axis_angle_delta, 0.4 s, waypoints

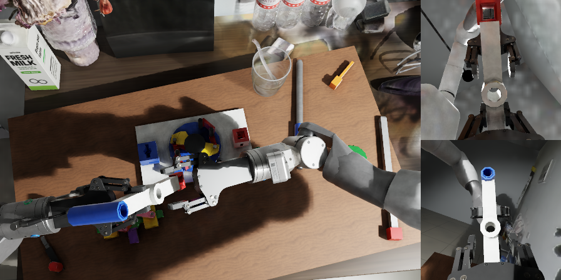R 339 41 324, -11 95 30, 93 -1 37, 51. L 325 92 359, -9 -98 17, 93 -3 36, 24. Camera 169 19 1042, 31 -7 -95, -23 -97 0

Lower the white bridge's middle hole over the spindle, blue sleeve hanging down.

right position: -0.5 3.6 0.7; rotation: -0.19 -0.07 -0.98 1.0; gripper: 5.0
left position: 0.0 0.0 0.0; rotation: -0.66 -0.20 -0.73 0.1; gripper: 1.2
